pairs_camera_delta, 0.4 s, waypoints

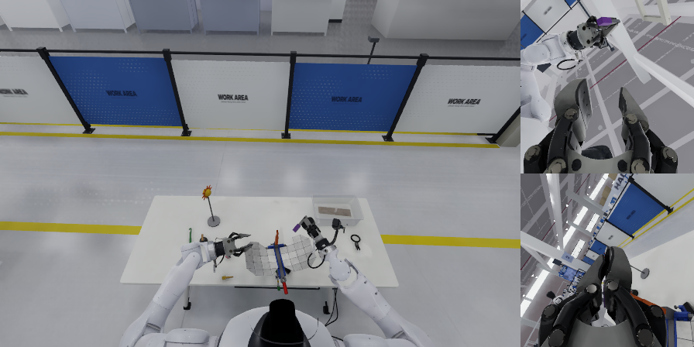R 205 208 1081, -47 -73 49, 37 35 86, 8. L -43 282 1023, 96 -22 17, -25 -95 17, 34. Camera 1323, 0 -70 -71

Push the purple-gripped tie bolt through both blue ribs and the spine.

R: position x=-91 y=+33 z=-42 rotation rx=+6.3 ry=-15.3 rz=+20.4 grip=-8 | L: position x=+29 y=-4 z=+2 rotation rx=-9.7 ry=+4.0 rz=-2.0 grip=+1
